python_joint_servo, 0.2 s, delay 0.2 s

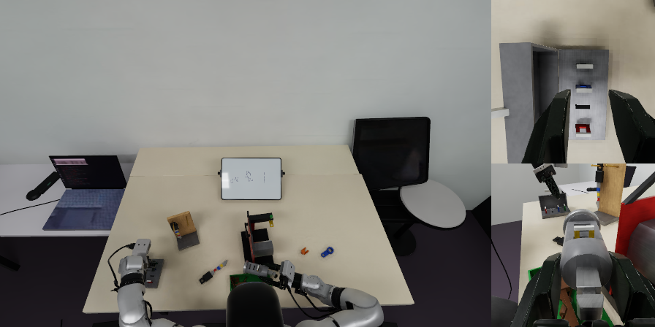R joints -48 -82 89 -19 63 -40 19, 229 -46 118, 33 94 -7, 94 -33 -3, 36. L joints -67 81 -63 37 -63 57 -37, 297 373 71, 36 -3 -93, -8 -100 0, 30. Camera -55 12 1009, 67 -2 -75, -5 -100 -2
right.servo_j([-0.834, -1.433, 1.553, -0.329, 1.095, -0.703, 0.327])
right.gripper.move(0.036)
left.servo_j([-1.167, 1.409, -1.099, 0.652, -1.098, 0.994, -0.646])
left.gripper.move(0.030)

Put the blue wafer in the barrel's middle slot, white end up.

right.gripper.move(0.000)
left.servo_j([-1.162, 1.409, -1.104, 0.650, -1.098, 0.992, -0.638])
left.gripper.move(0.031)
